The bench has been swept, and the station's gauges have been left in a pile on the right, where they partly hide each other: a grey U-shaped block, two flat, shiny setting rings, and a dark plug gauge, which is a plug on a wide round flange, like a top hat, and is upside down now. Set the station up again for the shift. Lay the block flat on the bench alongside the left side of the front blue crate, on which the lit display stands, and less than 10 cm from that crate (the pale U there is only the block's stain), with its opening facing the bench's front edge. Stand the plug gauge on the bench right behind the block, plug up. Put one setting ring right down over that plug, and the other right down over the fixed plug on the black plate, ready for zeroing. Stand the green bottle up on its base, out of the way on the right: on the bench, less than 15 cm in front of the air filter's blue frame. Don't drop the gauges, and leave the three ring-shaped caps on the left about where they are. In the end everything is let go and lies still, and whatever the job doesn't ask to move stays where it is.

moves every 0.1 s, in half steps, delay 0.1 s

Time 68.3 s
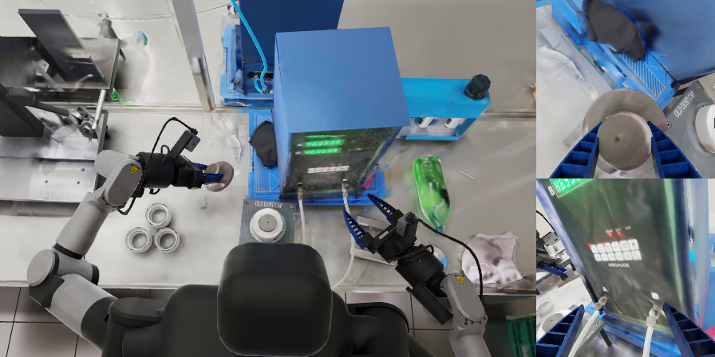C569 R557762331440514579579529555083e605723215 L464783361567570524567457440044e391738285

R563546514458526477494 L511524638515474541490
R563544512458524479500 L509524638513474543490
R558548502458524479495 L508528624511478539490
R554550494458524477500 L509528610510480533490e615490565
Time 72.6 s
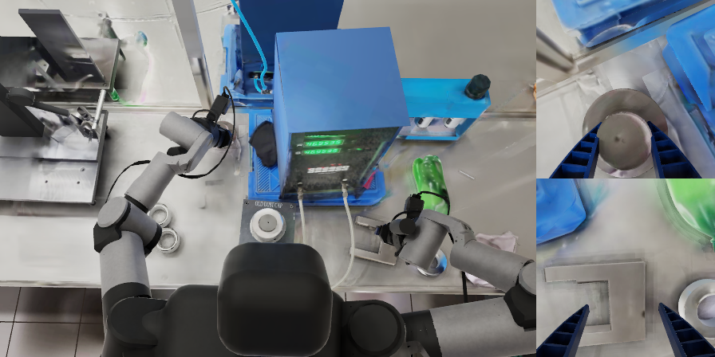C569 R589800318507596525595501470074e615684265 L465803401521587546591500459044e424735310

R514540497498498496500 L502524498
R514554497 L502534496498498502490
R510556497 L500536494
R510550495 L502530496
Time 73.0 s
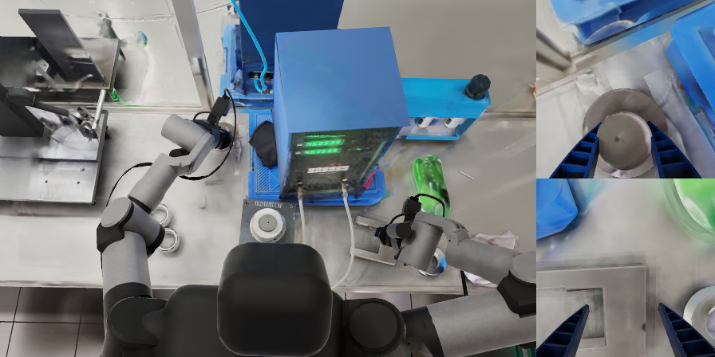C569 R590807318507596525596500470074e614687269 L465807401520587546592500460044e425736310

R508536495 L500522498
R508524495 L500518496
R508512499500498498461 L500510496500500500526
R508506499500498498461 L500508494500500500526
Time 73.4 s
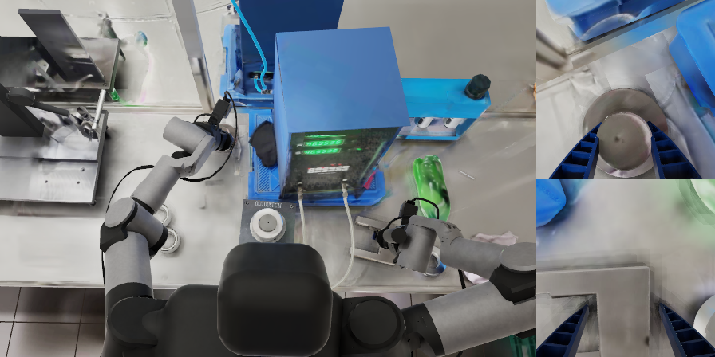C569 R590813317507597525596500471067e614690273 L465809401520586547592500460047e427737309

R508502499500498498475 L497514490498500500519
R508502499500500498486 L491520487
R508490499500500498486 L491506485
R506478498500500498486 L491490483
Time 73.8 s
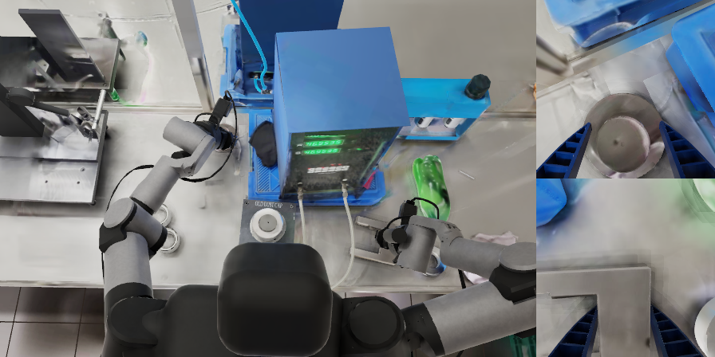C569 R590814317507597524596500471050e614690272 L466808402521585548592500460069e425737309

R516450503 L491464479
R527430514 L490446473494502500500
R543420519510500499490 L494442464496510496500
R549418517514498501490 L499448456497516492500
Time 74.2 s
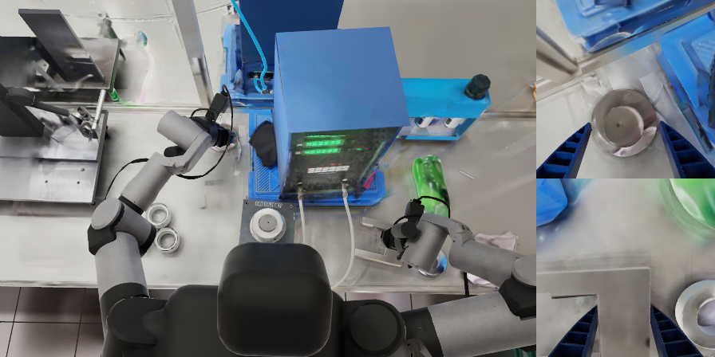C569 R594802316506597524596500472050e615684262 L466794398524585547590498457069e417735308

R531418520528492506490 L502468440497526486500
R510418525543486511490 L505480431497532482500
R487420523553480515490 L505486429497534480500
R481424517557478514490 L509482429499534480500e459520461
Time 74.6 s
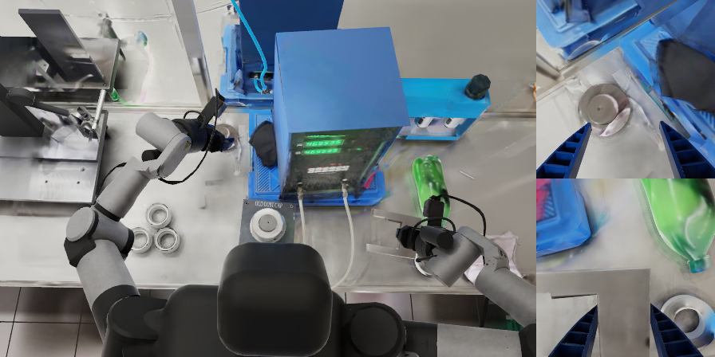C569 R596789319497590544598512482050e615679244 L468785389541581542579490440069e407734303

R475426514559478516490 L507482429497534480500e468520464
R475424514559478516490 L509484427497534480500
R473422518559478518490 L507482431497534480500
R473422518559476518490 L509482429497536478500
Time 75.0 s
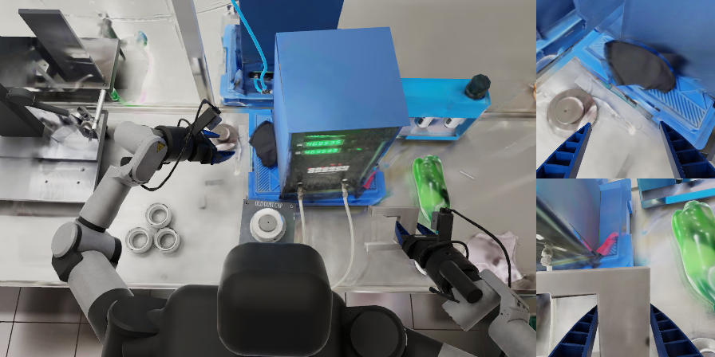C569 R589774322477563574596526507050e611680224 L471777376563572529558481421069e401736297

R453428513553472519490 L507480431497534478500
R432436509545466517490e507554489 L507482431495534480500
R400442505537458518490e517550513 L514482433497532478500
R382444502533454520490 L520482433496530474500e489502487
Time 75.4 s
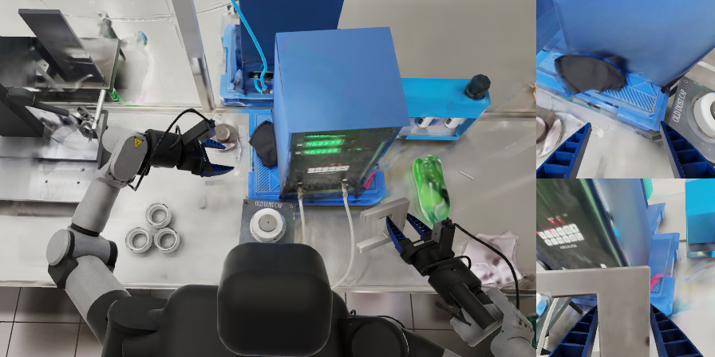C569 R578761323453531583587531538050e612688220 L474770363578561511532476408069e398737294

R365446497531448518490 L528488432498522470500e484514475
R363450495529446518490 L530492436498514466500
R361448495529446518490 L540494433497510462500
R361446493529446518490e515574571 L544492437499508460500
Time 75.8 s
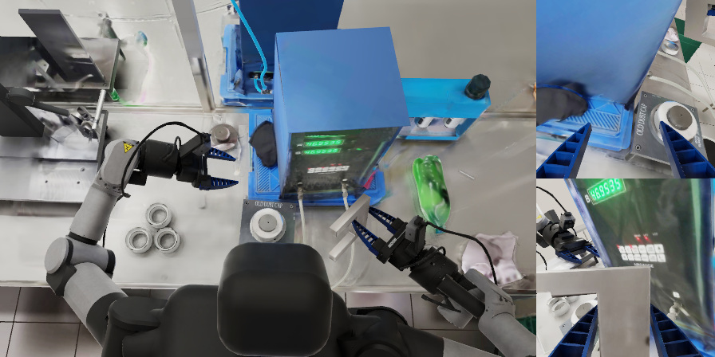C569 R551753322424509565564530571050e617697232 L480764351591541500512474404069e397741289

R365444493531446518490e504596564 L546490437499508458500
R367440497531448520490 L546490437499508458500e517550453
R394448499525458516490 L544490437499508458500e521546455
R416456498521468515490 L546492435497508458500
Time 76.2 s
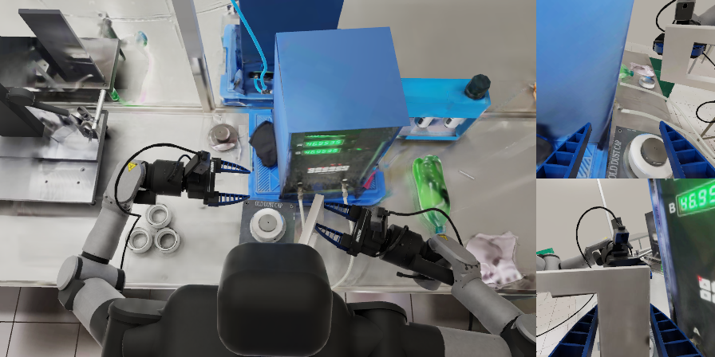C569 R523745320405490530528519594050e617714246 L490758339600508495497477403069e402753280

R458472499511484509490 L548490435497508458500
R484482499504494506490 L546486435499508458500
R498488500 L542486439499508458500
R498488498 L540488443499508460500
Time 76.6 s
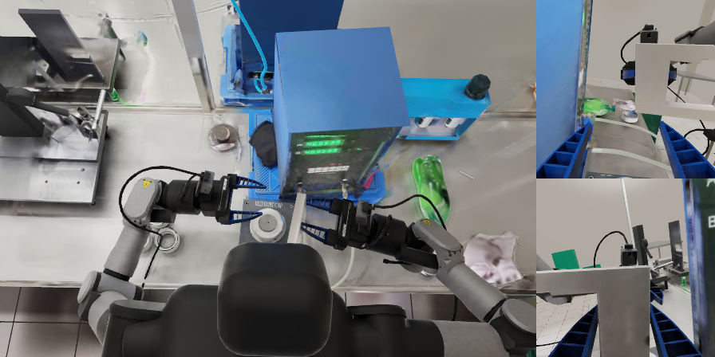C569 R518743320404486523521516596050e616720252 L499754328598482490487482403069e409761274

R498490498 L533494456498508472500e529518484
R500490498 L522498466495506482500e512506493
R500488498 L511506481495504492500
R498488498 L505510490
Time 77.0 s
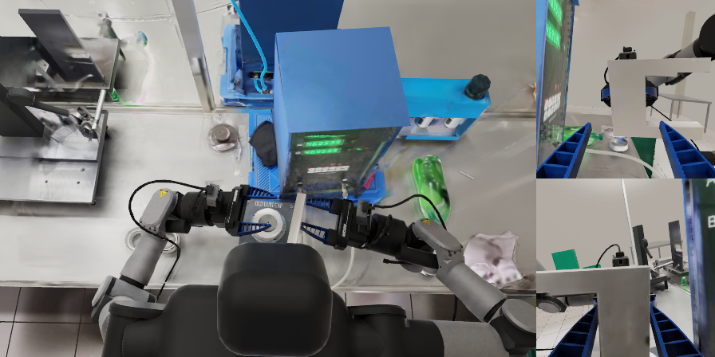C569 R518743320404486523521516596050e616720252 L504751322593465487481486403069e416765271

R498488498 L501508492
R498488498 L501506492
R498488498 L501506492
R498488498 L501506492
R500490498 L501506492
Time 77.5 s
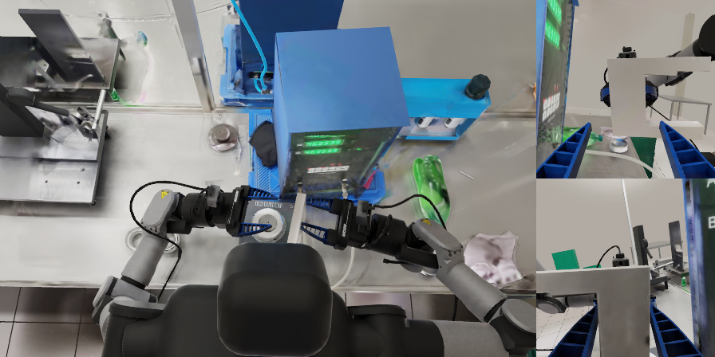C569 R518742320404486523521516597050e616720252 L504751322593465487481486403069e416765271

R500494500 L501506492
L502506494
L502504498
hold
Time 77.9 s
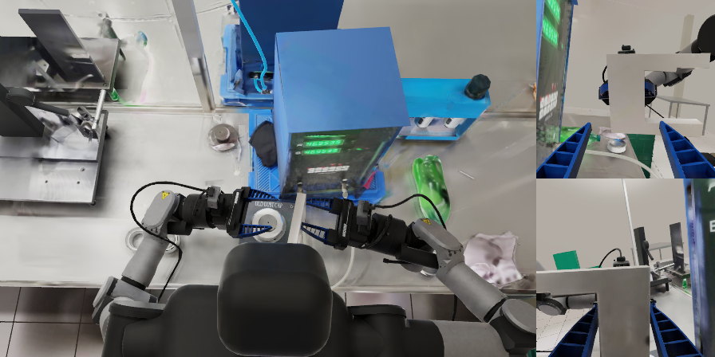C569 R518741320404485523520515597050e616720252 L504752321592464486480485403069e416765270

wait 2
L508498497
L518496495
L534490492
L545486489
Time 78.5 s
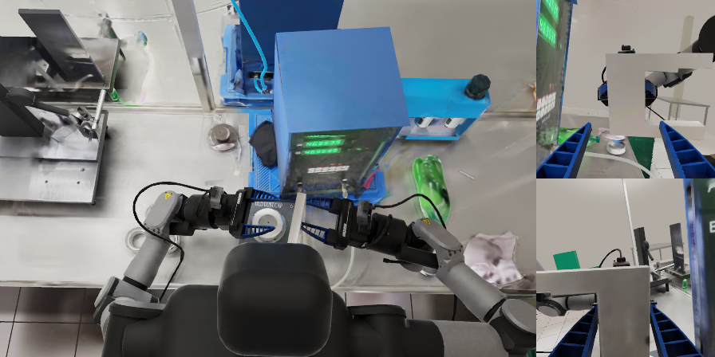C569 R518741320404485523520515597050e616720252 L507751320592464487480484403069e417766270

L549482489
L547482491e509500507
L540484493e507498510
L532488492
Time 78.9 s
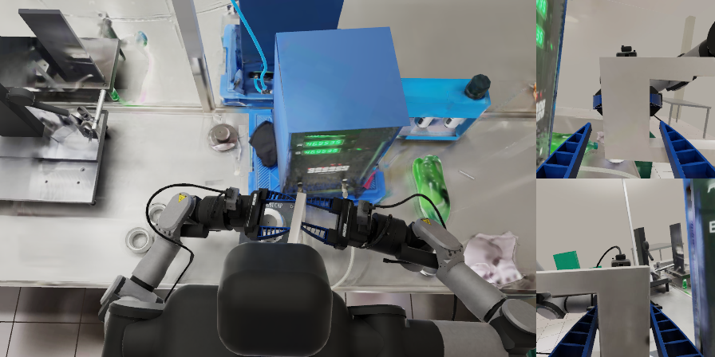C569 R518741320404485523520515597050e616720252 L516748319592464487480484403069e420767271

L522492497
L514494497
L506496500500500500465
L504498500500500500465
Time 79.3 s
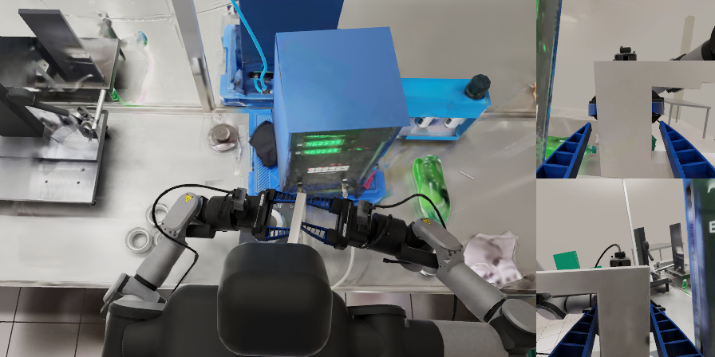C569 R518741320404485523520515597050e616720252 L520746318592464487480484403063e421767272

L502500500500500500478
L502500498500500500486
L502500500500500500486
L502500500500500500486
R500508500500500500524 L502492498
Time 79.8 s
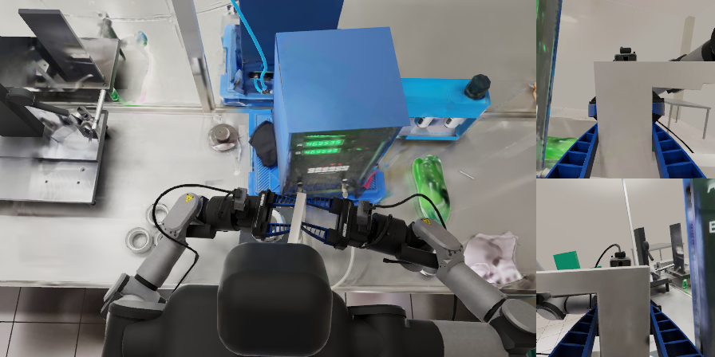C569 R518741320404485523520516597050e616720252 L520746318592464487480484403050e421767271

R500516500500500500524 L502484498
R500526500500500496517 L498478500
R502526500500502494500 L498474500
R516522497500502494500 L484484503
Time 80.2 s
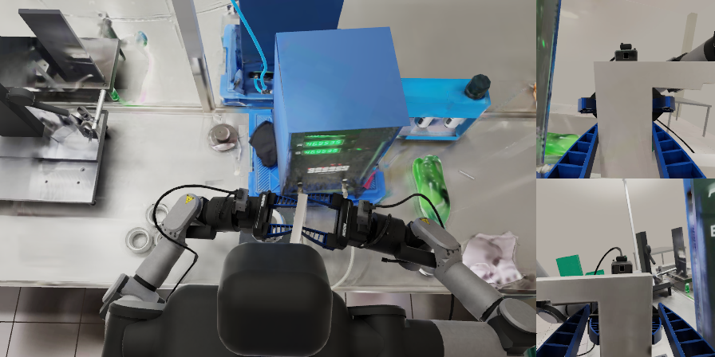C569 R517740319404482522519515597072e615721253 L521747318593466487481483403050e421767271

R530526494498502494500 L472490506
R555536490497502490500 L443500518502500500490
R575542487499500486500 L424508527502498506490
R583554488498500474506 L409506554508496524490
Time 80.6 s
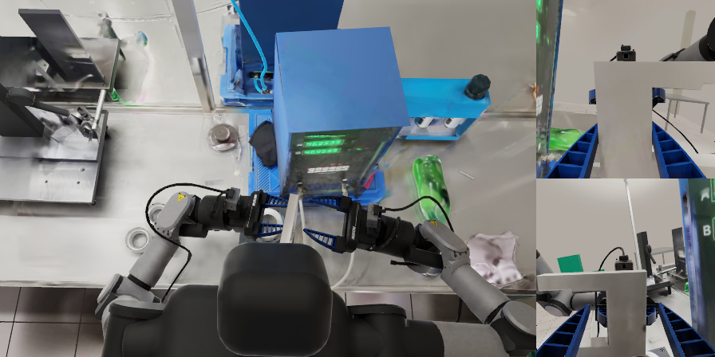C569 R524741317404482521518515597072e616718251 L513750319594468486480483403050e416765272

R583562488498498464506 L407504572513494539490
R581568487497494458509 L404498591519492551490
R581570489497494454506e506444500 L406498594520494557490
R581570489499494452508e504446500 L406494598522494559490
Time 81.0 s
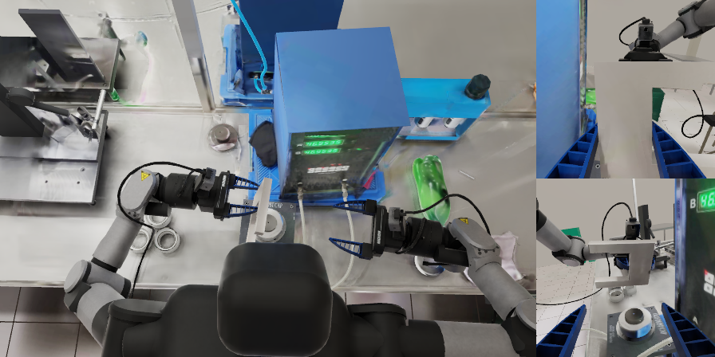C569 R540750315401503517517511598081e619707251 L494756333599502488489485402050e402752280

R583568488499494454506 L408492598522494559490
R585568486499494454509 L422510589518496559490
R585568486499494452506 L431526585516496559490
R587566486499494452508 L451554575512498561490
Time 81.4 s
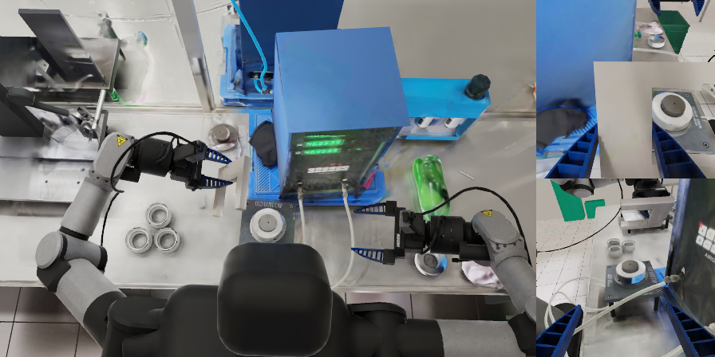C569 R554760312406531511514506599092e619697252 L475762351588547494497494400050e395733293

R587566486499494454506 L465574571508498562490e534436562
R589566486497494458505 L478586564506500560490e552448563
R591564486497494460500 L478588564506502562490
R591558488499494462500 L482586559506502556490
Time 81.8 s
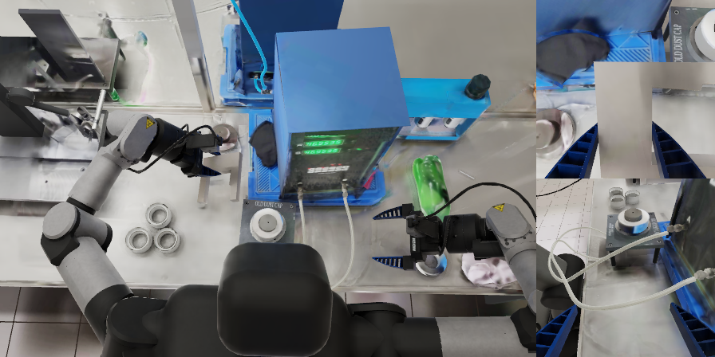C569 R569771310417555506509503600099e618690254 L465782364557582497500497400050e403723305

R591558488500494464500 L486582555505500552490
R591558486500494466500 L493574541504500534490
R589556486502496466500 L502564528503500518490
R591556486502494466500 L505544516502500506490
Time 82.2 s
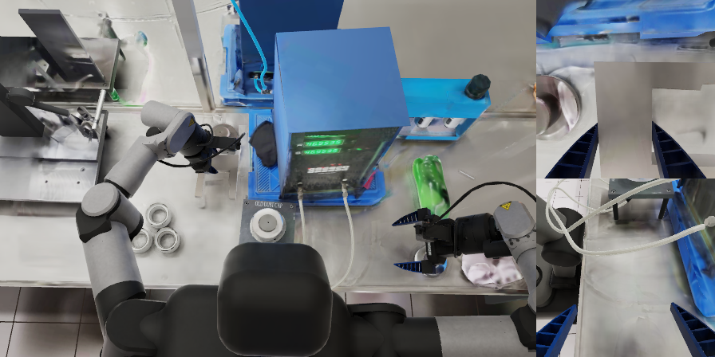C569 R585781308431572503505500600099e618690255 L461801372528596498500498400050e419723313

R595558482498494464500e502514496 L505526510
R591556486500496466500 L507506510
R589554488500494468500 L505496508
R589552484500494468500 L507490508e496486504
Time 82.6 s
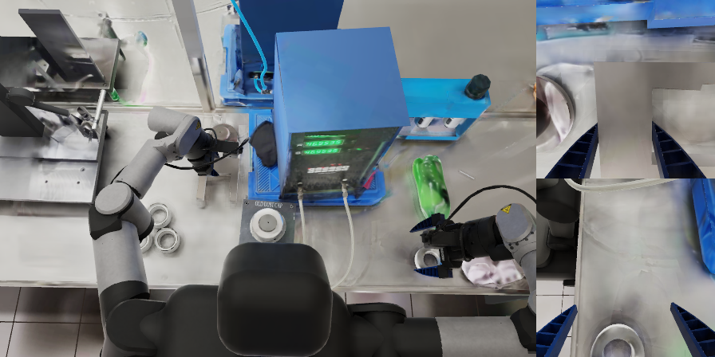C569 R601790306448585500499500600099e618691254 L461808373526597498500498400050e423725314

R583548486500494470500 L507488508e494484504
R569536485498496476500 L505486510
R550526493501498484500 L505486512
R534516494501498488500 L507486510
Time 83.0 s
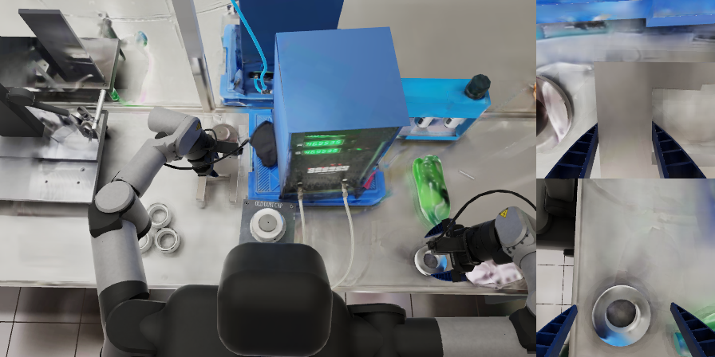C569 R613798304461592498496500600099e618694254 L461808373525597498499498400050e423724314

R524510492499500492500 L509486509
R519508491498500494500 L509486509
R521508491498500494500 L509486509
R520508493 L509486509
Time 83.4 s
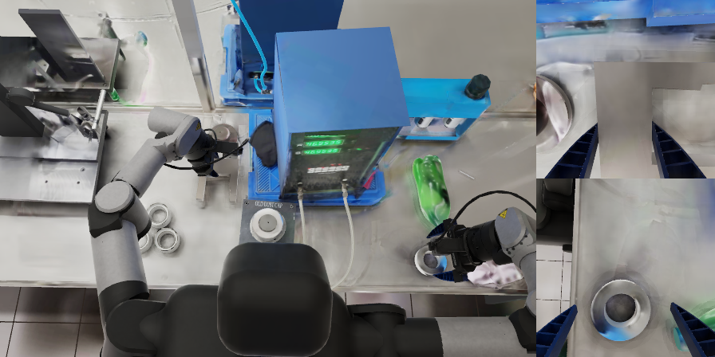C569 R614798304463593499495500600099e618694254 L461808373525597498499498400050e423724314

R520508493500500494500 L509486509
R520508493500500494500 L505488508
R517508491500500494500 L502492506
R518506493500500494500 L502496504
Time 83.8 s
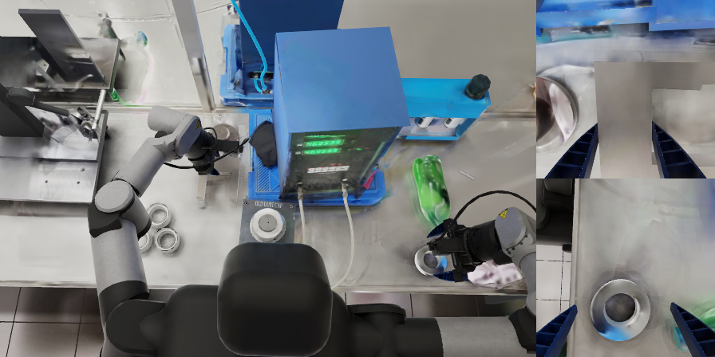C569 R614799304463593499495499600099e619694254 L462807374526597499500499400050e423723314

R520506493500500494500 L502498502
R520506493500500494500 L502498502
R520506493500500494500 L502498502
R520504495500500494500 L504498502
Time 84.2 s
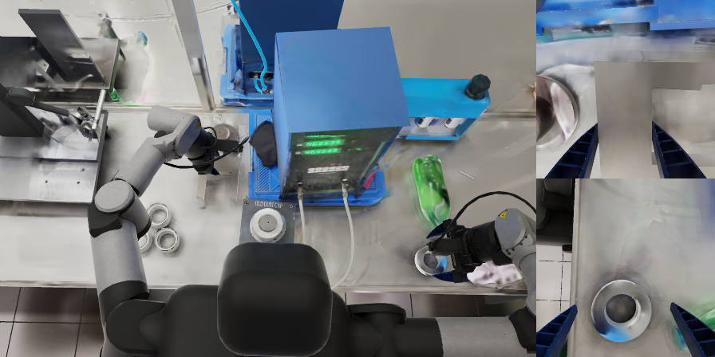C569 R614799304463593499495499600099e619694254 L461807374526597499500499400050e423723315

R520504495500500494500 L504496502
R520506495500500494500 L504496502
R520506495500500494500 L502496502
R520506493500500494500 L502498502
R520506493500500494500 L502498502
R526512492497500492500 L502502502
R530518492497498492500 L504508502
R531534490499500492500 L504516502
